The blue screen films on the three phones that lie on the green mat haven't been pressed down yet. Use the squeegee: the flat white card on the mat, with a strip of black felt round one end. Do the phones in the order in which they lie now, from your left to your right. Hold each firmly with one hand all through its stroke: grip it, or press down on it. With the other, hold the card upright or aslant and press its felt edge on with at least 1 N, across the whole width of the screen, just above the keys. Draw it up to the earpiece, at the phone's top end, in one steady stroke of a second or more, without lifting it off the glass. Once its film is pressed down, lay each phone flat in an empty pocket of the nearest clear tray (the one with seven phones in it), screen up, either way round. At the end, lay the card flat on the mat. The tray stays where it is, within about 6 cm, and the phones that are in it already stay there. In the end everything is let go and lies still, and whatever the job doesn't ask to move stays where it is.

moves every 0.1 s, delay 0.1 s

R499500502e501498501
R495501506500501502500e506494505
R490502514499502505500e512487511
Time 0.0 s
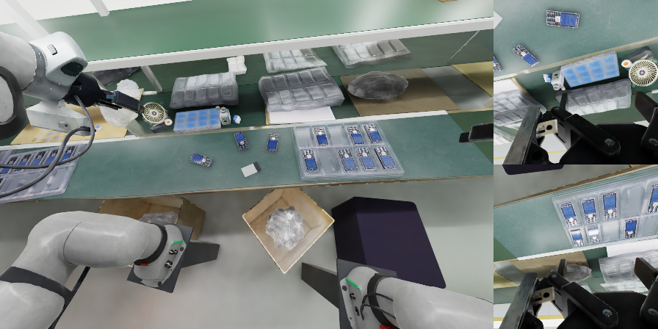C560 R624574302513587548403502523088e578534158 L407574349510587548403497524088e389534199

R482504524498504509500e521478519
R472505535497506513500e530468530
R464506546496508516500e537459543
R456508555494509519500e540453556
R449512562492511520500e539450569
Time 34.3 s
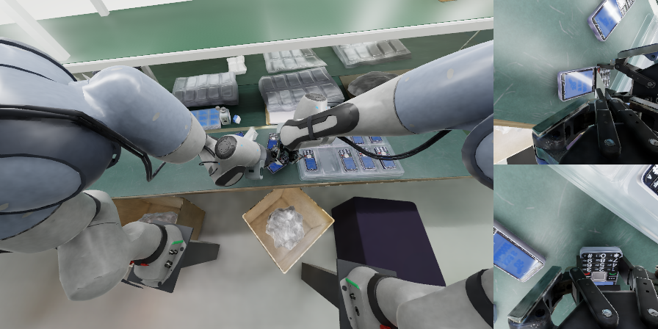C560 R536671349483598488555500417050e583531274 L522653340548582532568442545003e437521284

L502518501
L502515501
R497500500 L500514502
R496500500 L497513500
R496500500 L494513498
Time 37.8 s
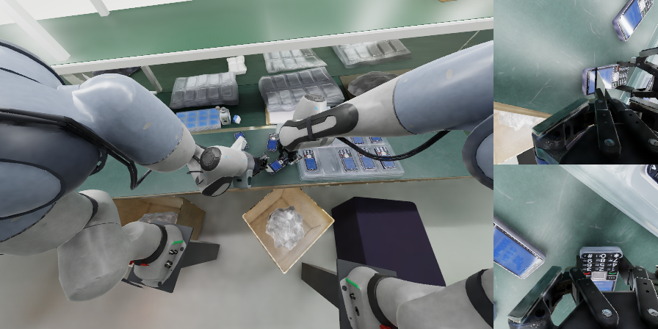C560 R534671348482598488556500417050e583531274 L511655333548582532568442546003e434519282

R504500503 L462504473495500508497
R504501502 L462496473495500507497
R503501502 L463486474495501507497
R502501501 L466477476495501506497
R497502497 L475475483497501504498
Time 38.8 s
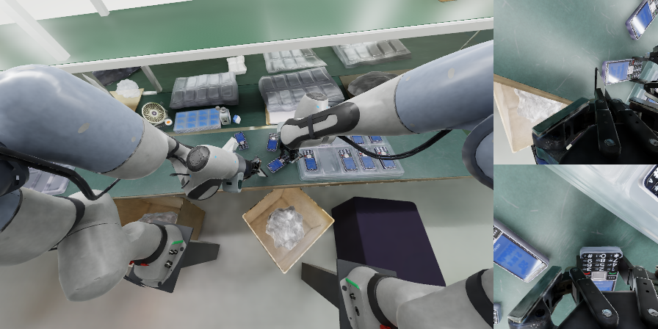C560 R535671350482598489555501416050e583531274 L501651326543586529571448547003e423512274

R502503497
R502502498
R502502499
R502501500
R502501500
R502501500
R502501500
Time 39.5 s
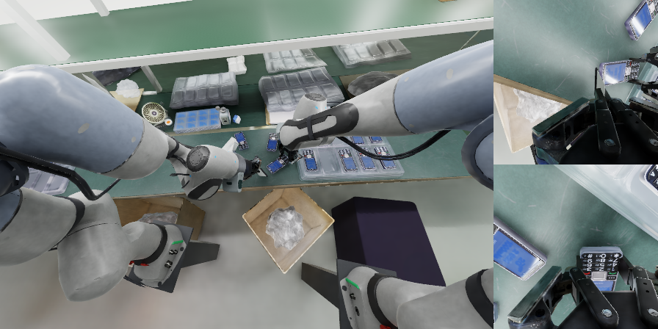C560 R535671349482598488556500417050e583531274 L502651326543585529571448547003e423512274

hold
L498501501
L498501501
L498501501
hold
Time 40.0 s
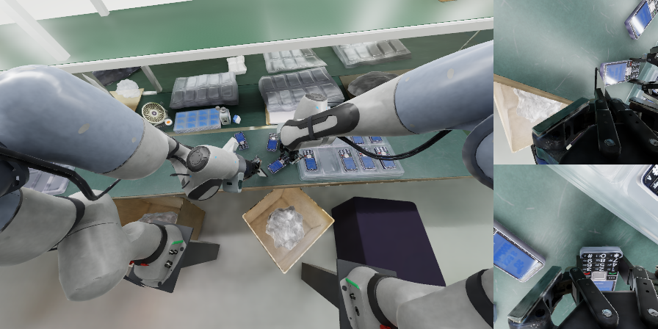C560 R536671349483598488556500417050e583531274 L502651326543585529571448547003e423512274

hold
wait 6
R499490500 L492499509500497500498
R499479500 L484498518500494500498
R501463502500503499490 L470497531500490500498
R503449503500505499490 L460496541500487500498
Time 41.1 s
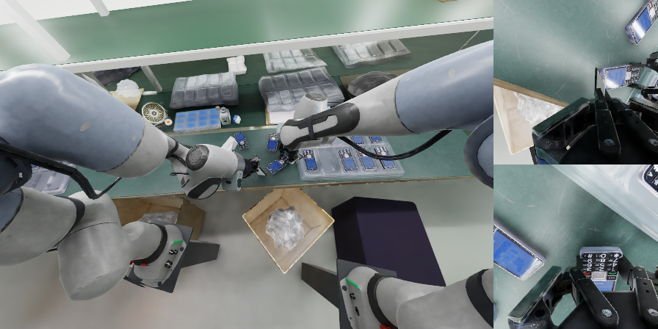C560 R535670348482598488556500417050e584530273 L500651329542585530570448549003e423512275

R508442507501515497490 L452495545500485499498
R512441509501524495490 L450493544501484499498
R518457512501538494490 L448492541501484499498
R524473514501547493490 L448491537501485499498
R529487515501554493490 L446490534500484499498
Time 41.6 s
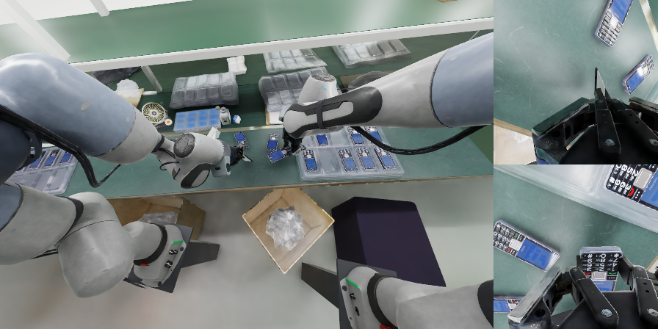C560 R539654353485599492531497405050e584524266 L483651347536585539559447561003e419512279

R529494516502556494490 L444489532500484498498
R528496518504557495490 L442487529501484498498
R528494519505557495490 L441486526501484498498
R528492519506557497490 L441486522501484498498
R527490519506557498490 L440485520500484498498
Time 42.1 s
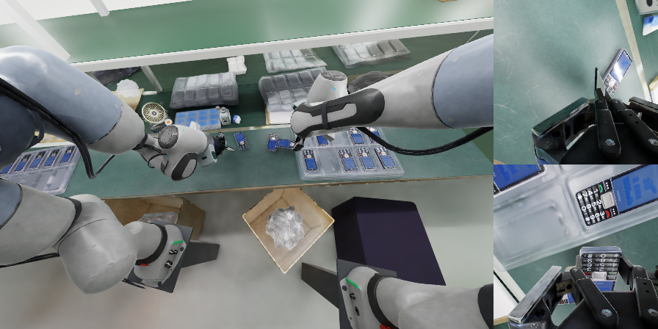C560 R550655359490600501458497409050e582523264 L462651362527584547545446571003e415512282

R527489519507557499490 L449485515500486498498
R528489519508557500490 L458485510500488498498
R525489518508553502490 L475487502500493498498
R523489516509549503490 L488488497500496498498
R519491514508540503490 L496489495
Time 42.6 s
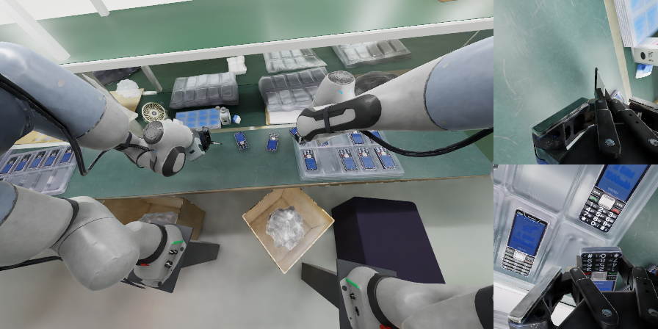C560 R560654366497599512408502461050e580523264 L445649370520584551533445577003e411512282

R516493512507533503490 L498490495
R511496509506524502490 L499490495
R509499508505518501490 L499490495
R505502507505511501490 L499490495
R503504506504506500490 L499492496
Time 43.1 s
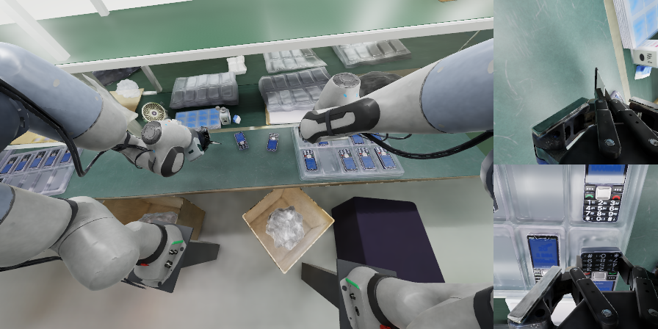C560 R565655369500598517400501497050e578523264 L445648369520583551532445577003e410511281

R501507506503503500490 L500495497
R501508506503502500490 L501499498
R501509506503502500490 L502502499
R500511506503502500490 L503503500
R500512506503501500490 L502503501
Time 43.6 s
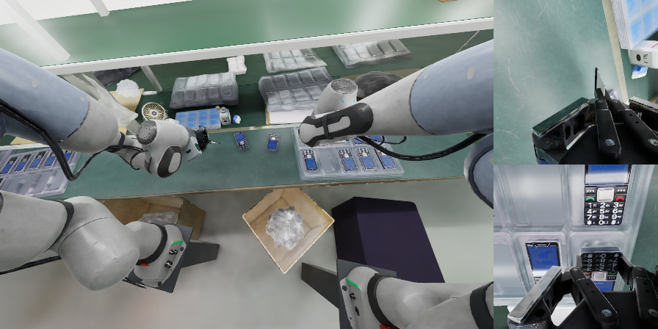C560 R566658369501598518400501500050e577525266 L444646368521583551531445577003e408510278

R499512507503501500490 L501503502
R499511507503501501490 L500502502
R498510507503501501490 L500502503
R498504508503501501490 L500502503
R497500508503501501490 L500502503
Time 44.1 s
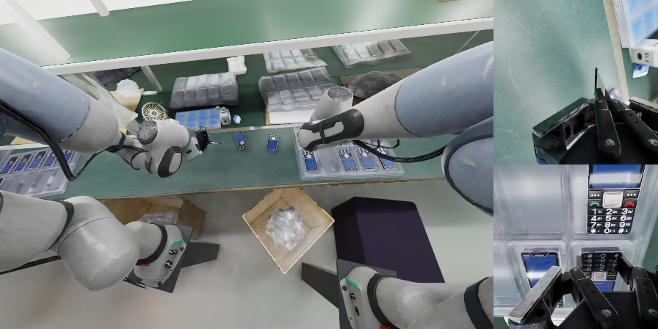C560 R567665368502598518400502500050e576527269 L445646368521583551531445577003e408510278

R497496508503501501490 L501502503
R497496508503501501490 L501502503
R497496508503501501490 L501502503
R497496508503501501490 L501502503
R497496506503501501490 L501502502
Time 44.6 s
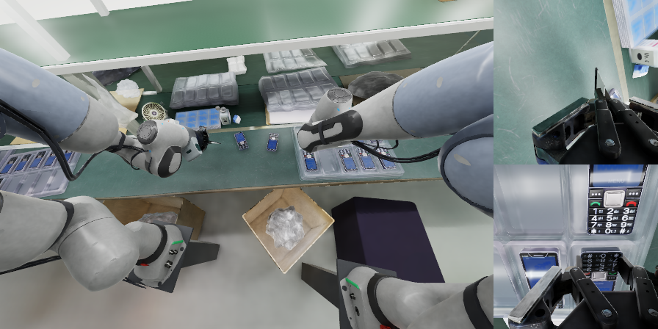C560 R567665369502598518400502500050e576528269 L445646368521583551531445577003e408510278

R498497505 L501502502
R500498503 L500502501
R501500501 L500502501
R502500501
hold
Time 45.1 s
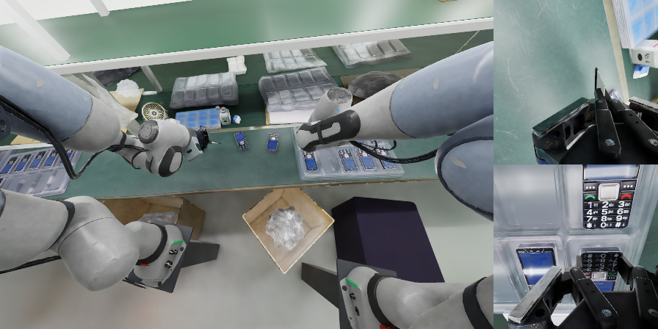C560 R566664370501598521400501502050e575528269 L445647368520584551532445577003e408510279

hold
hold
hold
hold
R500500500500499500514
R500500500500500500506
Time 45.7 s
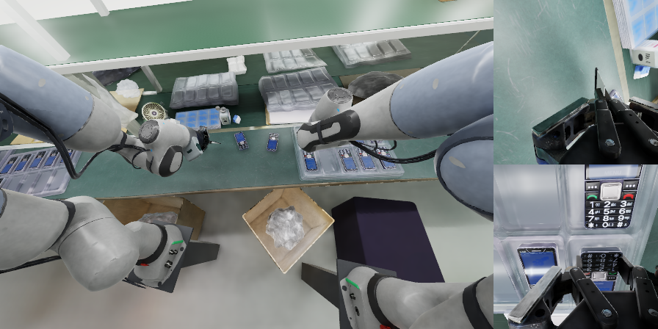C560 R566664370501598521400501501050e575528269 L445647369520584551532445578003e408510279

R500500500500500500506
hold
hold
hold
hold
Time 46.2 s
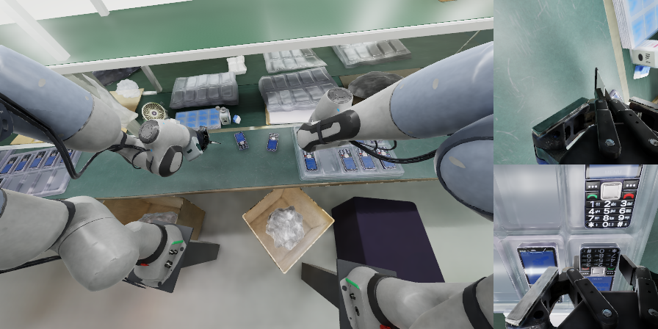C560 R566664371501598521400501501056e575528269 L445647369520584551532445577003e408510279

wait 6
R500492499
R500483500
R499469499
R498455498
R472456495498497500500
R448462494498494500500
R424475493498492500500
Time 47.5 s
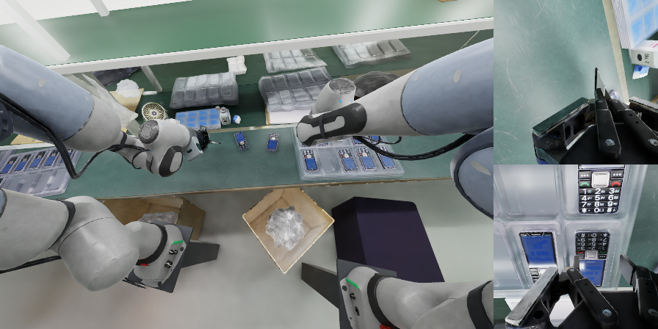C560 R562656373500598522400500500056e575525266 L445647369520584551531445577003e408510279

R411488495498492499500
R407497497499492498500
R409502501499492498500
R411506506500492497500
R413507509500492497500
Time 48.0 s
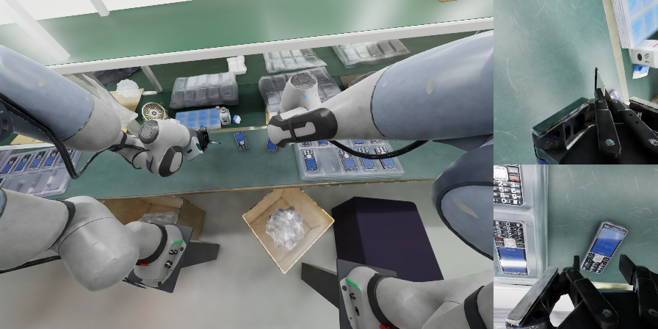C560 R527650370495598521401498486056e566527264 L445647369520584551531445577003e408510279

R412506511500492497500
R411505512500492497500
R418510512500493497500
R425516513501494497500
R452524513501497497500
